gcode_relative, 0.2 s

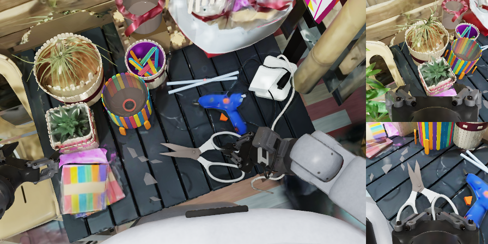R 289 -83 30, 28 52 -81, 88 -48 0, 6. L 302 309 213, 56 -20 -81, -28 -96 4, 90. Camera 90 34 1160, 24 -3 -97, -11 -99 0

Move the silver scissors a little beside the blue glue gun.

T1 G91 G1 X0.0 Y-1.5 Z-5.9 A0.0 B0.0 C0.0 S0.0
